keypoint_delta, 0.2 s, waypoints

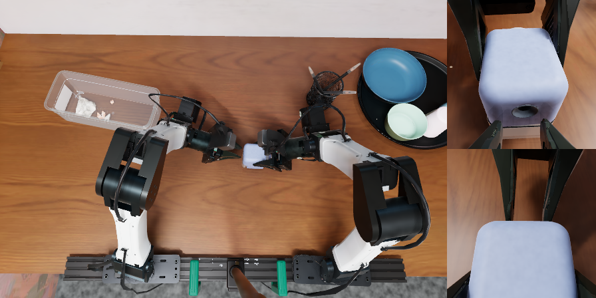R 106 837 275, -81 58 5, 6 0 100, 57. L 46 840 282, 90 40 -16, -17 -1 -99, 24. Camera 895, 1 94 33, 100 -1 0

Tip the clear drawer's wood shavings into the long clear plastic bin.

R501501499500495539496497458 L487502504492527520486525512
